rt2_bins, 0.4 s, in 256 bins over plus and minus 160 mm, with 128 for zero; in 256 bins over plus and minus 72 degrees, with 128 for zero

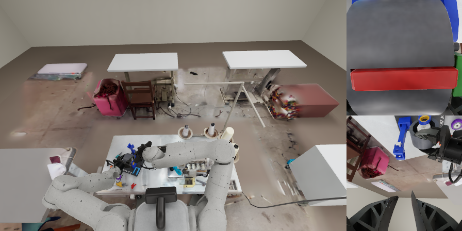R 387 173 378, 53 58 -62, -80 59 -13, 23. L 469 296 133, 85 -33 -41, 36 93 -1, 56. Camera -71 -56 1216, 66 -2 -75, -5 -100 -2

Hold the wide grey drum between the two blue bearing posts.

0 128 128 128 128 128 128 182 128 128 113 128 128 128 120
